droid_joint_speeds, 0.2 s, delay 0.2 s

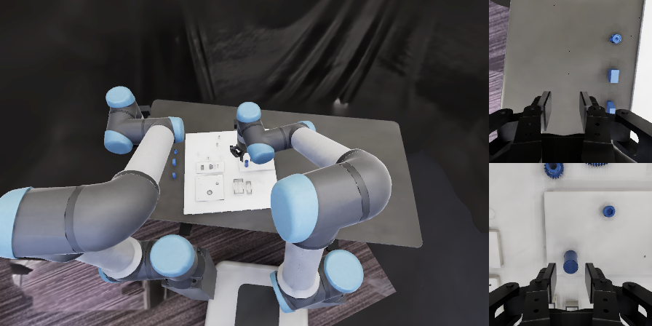R joints -158 -75 115 -130 -90 12, 425 62 85, 0 0 -100, 17 -99 0, 29. L joints -171 -91 123 -122 -90 -1, 399 447 143, 0 0 -100, 17 -99 0, 28. Camera -151 37 1080, 48 3 -87, 8 -100 1

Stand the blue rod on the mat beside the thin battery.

[0.00, 0.06, 0.02, -0.09, 0.00, 0.00, 0.66, 0.00, 0.00, 0.00, 0.00, 0.00, 0.00, 0.67]
